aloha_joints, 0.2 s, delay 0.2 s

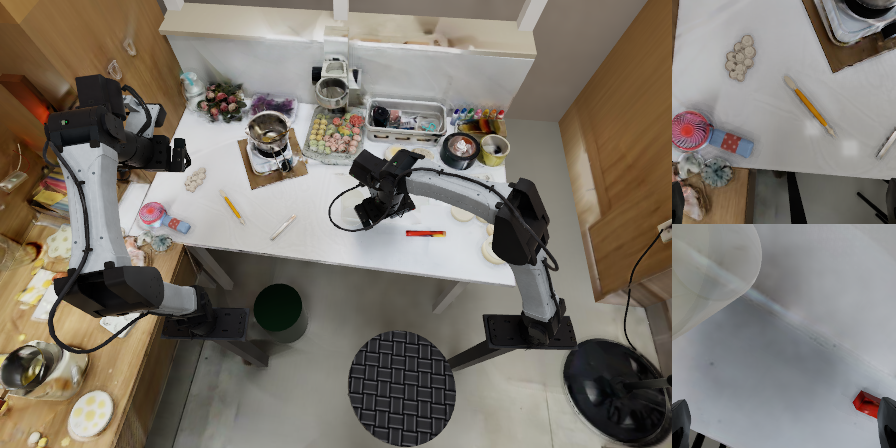R joints 54 126 108 -67 3 27, 269 -39 83, 11 5 -99, 46 -89 0, 93. L joints 13 78 98 -85 7 12, 277 444 306, 45 -2 -89, -1 -100 2, 98. Camera -192 50 933, 46 3 -89, 3 -100 -2
[0.230, 1.361, 1.718, -1.476, 0.121, 0.208, 1.00, 0.944, 2.191, 1.891, -1.167, 0.053, 0.473, 0.95]

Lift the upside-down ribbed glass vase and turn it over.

[0.230, 1.361, 1.718, -1.476, 0.121, 0.208, 1.00, 1.002, 2.264, 2.193, -1.170, 0.139, 0.400, 0.93]
